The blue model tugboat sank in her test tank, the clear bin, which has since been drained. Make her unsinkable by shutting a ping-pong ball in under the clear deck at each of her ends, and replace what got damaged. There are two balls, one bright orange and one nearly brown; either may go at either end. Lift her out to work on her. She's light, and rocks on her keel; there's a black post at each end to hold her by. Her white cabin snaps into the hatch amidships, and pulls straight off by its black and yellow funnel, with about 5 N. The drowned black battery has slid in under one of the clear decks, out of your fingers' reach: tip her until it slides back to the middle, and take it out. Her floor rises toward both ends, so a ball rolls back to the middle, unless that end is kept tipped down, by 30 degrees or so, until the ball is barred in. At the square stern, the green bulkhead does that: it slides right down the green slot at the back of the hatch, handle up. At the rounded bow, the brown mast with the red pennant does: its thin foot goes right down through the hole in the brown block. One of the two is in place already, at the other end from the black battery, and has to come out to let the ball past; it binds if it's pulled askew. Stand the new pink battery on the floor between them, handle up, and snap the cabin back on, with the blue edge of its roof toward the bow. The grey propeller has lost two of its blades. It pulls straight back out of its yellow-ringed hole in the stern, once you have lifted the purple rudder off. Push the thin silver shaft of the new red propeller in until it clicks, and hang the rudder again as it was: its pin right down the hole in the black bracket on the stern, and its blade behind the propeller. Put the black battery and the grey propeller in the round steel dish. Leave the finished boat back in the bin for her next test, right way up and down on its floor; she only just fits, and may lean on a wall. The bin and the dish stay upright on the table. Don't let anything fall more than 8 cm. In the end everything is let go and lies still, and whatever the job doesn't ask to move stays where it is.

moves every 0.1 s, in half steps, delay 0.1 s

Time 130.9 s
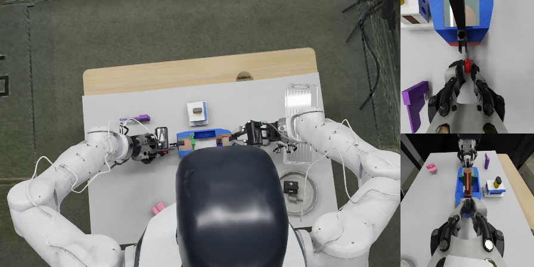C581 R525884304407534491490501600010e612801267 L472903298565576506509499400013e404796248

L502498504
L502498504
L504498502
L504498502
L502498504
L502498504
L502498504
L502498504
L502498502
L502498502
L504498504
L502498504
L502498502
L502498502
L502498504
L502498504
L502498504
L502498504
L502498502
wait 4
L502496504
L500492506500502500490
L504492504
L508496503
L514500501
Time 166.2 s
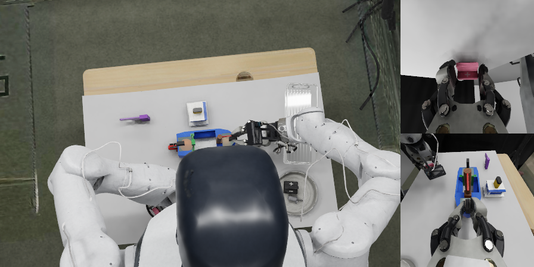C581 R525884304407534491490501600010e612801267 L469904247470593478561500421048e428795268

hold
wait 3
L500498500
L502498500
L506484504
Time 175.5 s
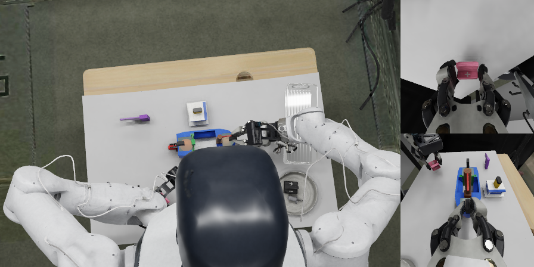C581 R525884304407534491490501600010e612801267 L471898256507599513569505427047e404789254

L499500512524492476490
L501500516524492476490
L499502514524492476490
L499502516524494476490e478508440
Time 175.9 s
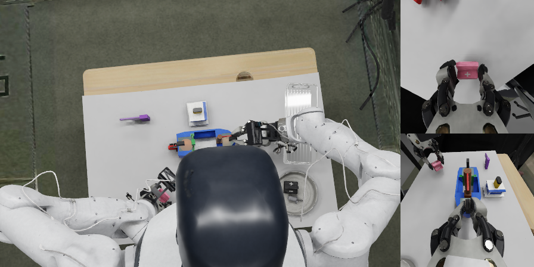C581 R525884304407534491490501600010e612801267 L472898260525591532573504432047e396789243

L497502514524494476490e484510441
L497502516524492476490
L497504516524492478490
L497504516524492478490
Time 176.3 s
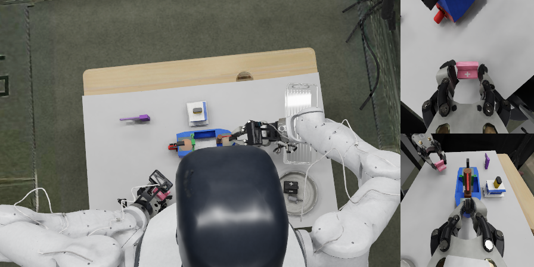C581 R525884304407534491490501600010e612801267 L472897265539577550576503436047e394791233

L497506514524492478490
L499508514524494478490
L499514508515496485490
L498518502507498492490
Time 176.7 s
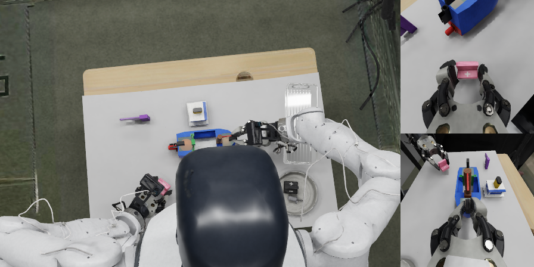C581 R525884304407534491490501600010e612801267 L472898269548560564580501439047e395795228

L502516502504498494490
L502514504504498496490
L502514500
L502514500
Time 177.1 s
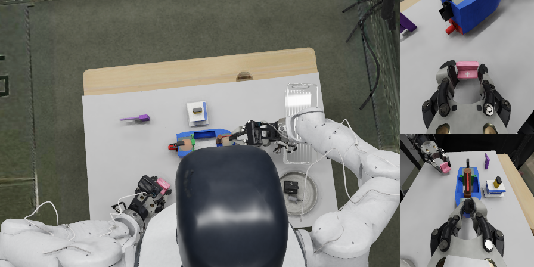C581 R525884304407534491490501600010e612801267 L472901269549556567580500440047e398798227

L502508500
hold
hold
hold
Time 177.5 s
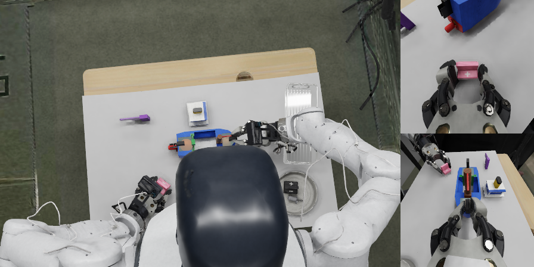C581 R525884304407534491490501600010e612801267 L472902269549556567580500440047e399799227

L502500498500500498514
L502500498500500498514
L500500500500500500512
hold
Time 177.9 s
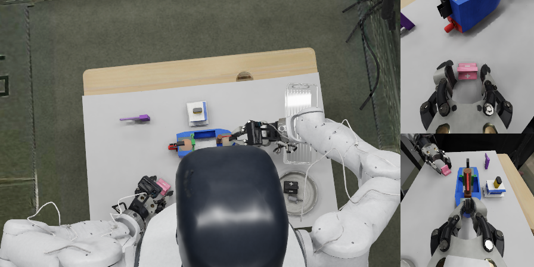C581 R525884304407534491490501600010e612801267 L472902269550555567580500440058e399800227

hold
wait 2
L498498500
L498496500
L494482496
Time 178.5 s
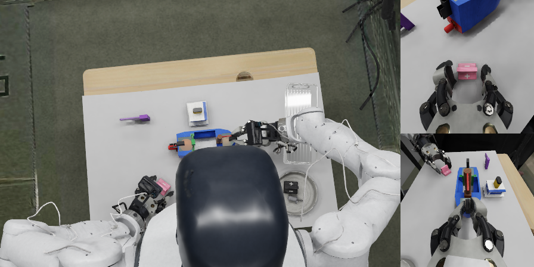C581 R525884304407534491490501600010e612801267 L472902269550555567580499441060e398799227

L491468489
L491466487500510504500
L493470489497516508500
L494480498497524512500
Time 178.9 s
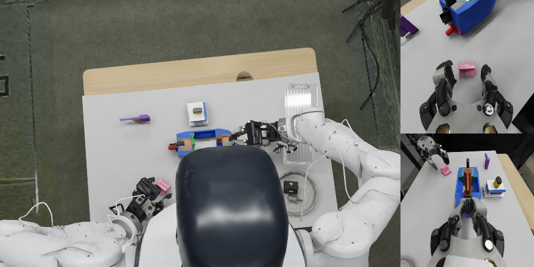C581 R525884304407534491490501600010e612801267 L471896267551557564578501437060e395795227

L500490500499532514500
L498494506499534516500
L498496506499534518500
L498494506499534516500
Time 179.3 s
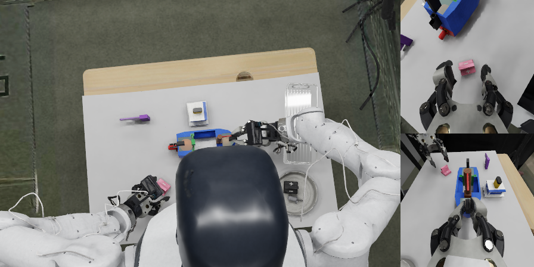C581 R525884304407534491490501600010e612801267 L471895266558564550561507421060e391788232

L498494504497534516500
L498496506499534516500
L499496508499536516500
L498496506499536516500e497482516
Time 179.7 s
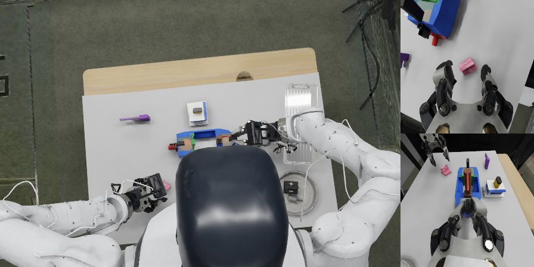C581 R525884304407534491490501600010e612801267 L471894266561572534537511408060e390782237

L500494506499534516500e497484514
L498494506499532516500
L499494508499534516500
L502496506499536516500
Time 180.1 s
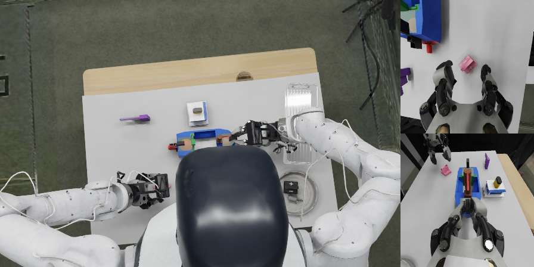C581 R525884304407534491490501600010e612801267 L471894266558580517511513401060e390779241

L502496506499536516500
L502496506499534516500
L502496506499534516500
L500496504499536516500
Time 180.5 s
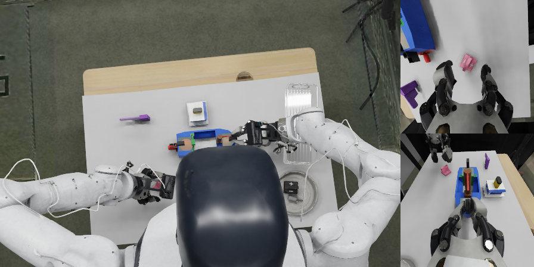C581 R525884304407534491490501600010e612801267 L471893267550586501484511402060e392777248

L500496504499536516500
L500498506499534516500
L500498506499534516500
L498502506499534516500
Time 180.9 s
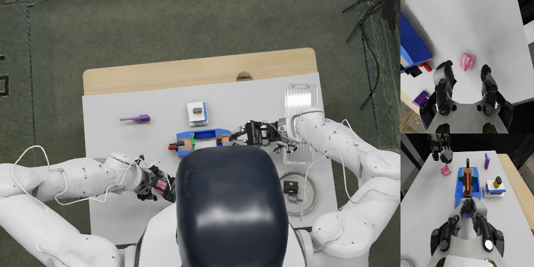C581 R525884304407534491490501600010e612801267 L471892267539591488459506409060e397776256

L500506506499532516500
L502516502499520510500e525516520
L506522500500510504500e516520505
L505522492
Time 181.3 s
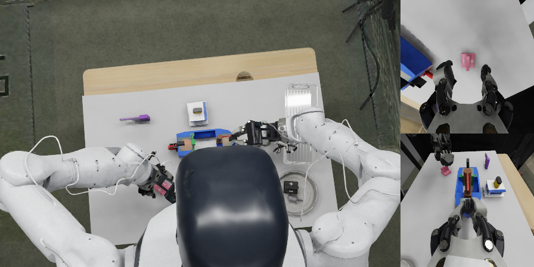C581 R525884304407534491490501600010e612801267 L471894268528594482443501418060e402776262

L507518492498504502500
L502512496
L502512496
L502514494
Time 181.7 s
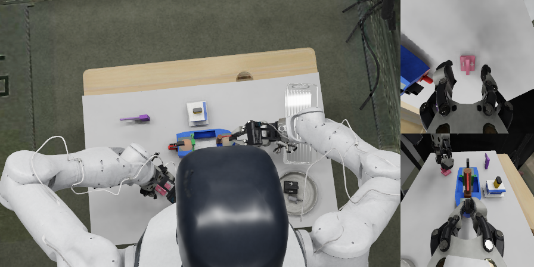C581 R525884304407534491490501600010e612801267 L472897267526594481441500419060e404779263

L505514492
L502514494
L502508496
L500504498
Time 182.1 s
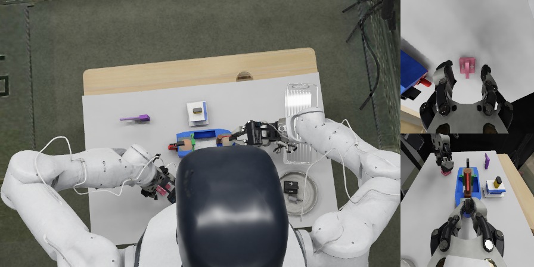C581 R525884304407534491490501600010e612801267 L473900266526594480441500419060e406781263

hold
hold
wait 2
L500500498500500500460
L500500498500500500460
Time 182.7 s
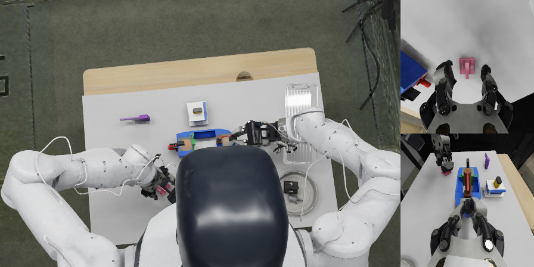C581 R525884304407534491490501600010e612801267 L473900266526594480441499419054e406781263

L500500498500500500460
L500500498500500500472
L500500500500500500485
L498500500500500500493
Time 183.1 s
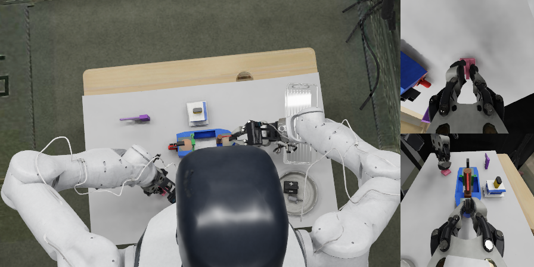C581 R525884304407534491490501600010e612801267 L473900266526594480441500419008e406781263

L498500500500500500493
L500500500500500500493
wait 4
L500484500
L500470502
L511442513500494500493
L527422520502488498493
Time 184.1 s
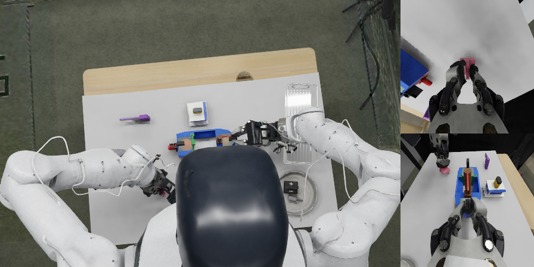C581 R525884304407534491490501600010e612801267 L473896266526594480442499419008e404779263

L554416534502482494493
L569420543500476494493
L577422551500472494493
L581422550500470494493
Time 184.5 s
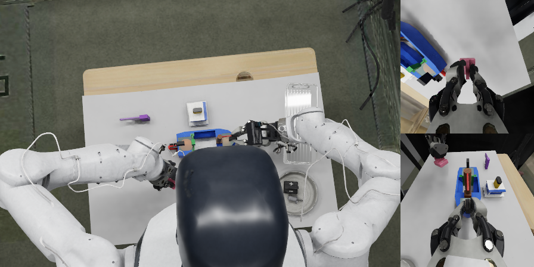C581 R525884304407534491490501600010e612801267 L483880272531593483455499410008e403775263

L581424550502470494493e517502515
L583424548502472494493e521506517
L573444547501472492493
L561464550501472492493
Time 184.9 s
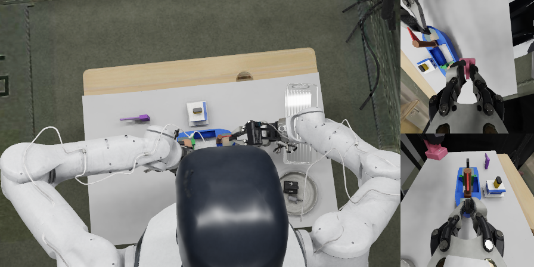C581 R525884304407534491490501600010e612801267 L499866281538592491477500403008e406775267

L532484534500482498493
L516512535500484498493
L509540549500480496493
L507546549498480496493
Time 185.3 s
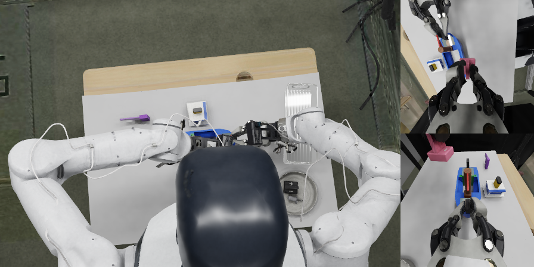C581 R525884304407534491490501600010e612801267 L506865289541591497492501400008e410777269

L505546542498482500493
L503544538500484500493
L504540532500486500493
L502532526498490500493
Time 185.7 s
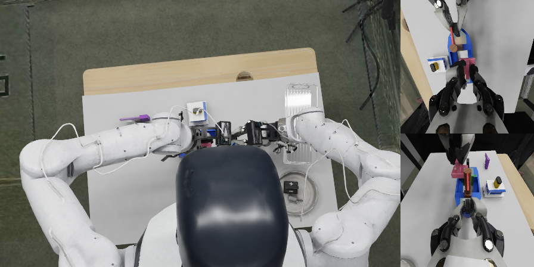C581 R525884304407534491490501600010e612801267 L506874298542591502504500400008e414782269

L505526516498494502493
L505524510500496506493e520520499
L506522506500498506493
L506516504500498504493
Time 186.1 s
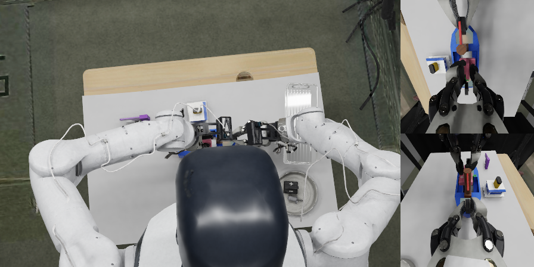C581 R525884304407534491490501600010e612801267 L507880301540592503508500400008e418785270

L504514506500498504493
L504512504
L502512502500498506493
L502512500500500506493
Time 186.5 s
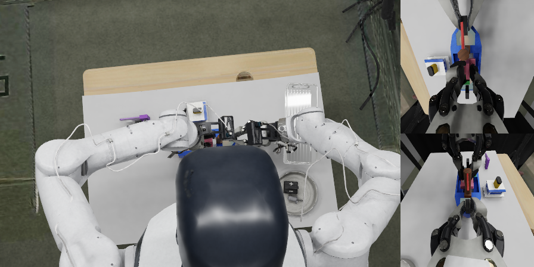C581 R525884304407534491490501600010e612801267 L507883302537593503510500400008e421787270

L506510500500500504493
L502508500
hold
hold
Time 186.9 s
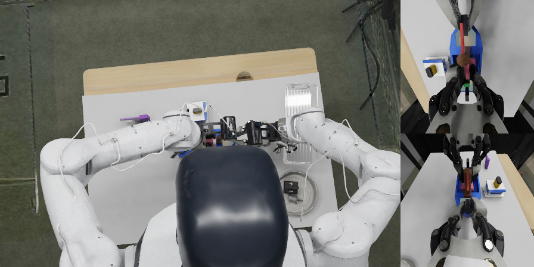C581 R525884304407534491490501600010e612801267 L508884302535594503510500400008e423788271

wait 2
L500506502
L500510502
L500512502500502500493
L502512500
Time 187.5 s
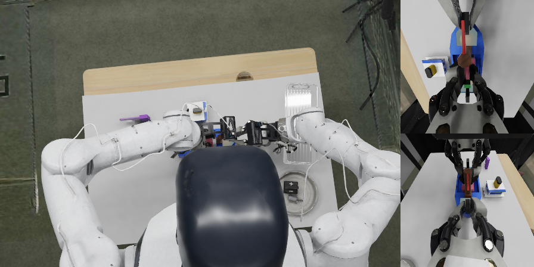C581 R525884304407534491490501600010e612801267 L508886302534594503510500400008e424788271

L502514500
L502514498
L500514498
L500514498
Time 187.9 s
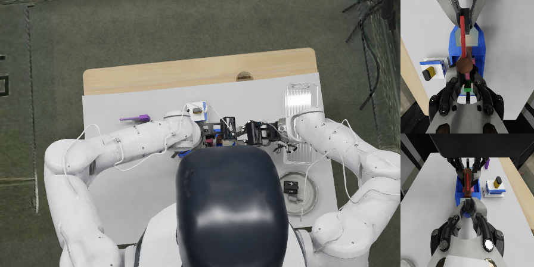C581 R525884304407534491490501600010e612801267 L508888302534594503510500400008e425790271

L500514498
L502514498
L502512498
L502512498
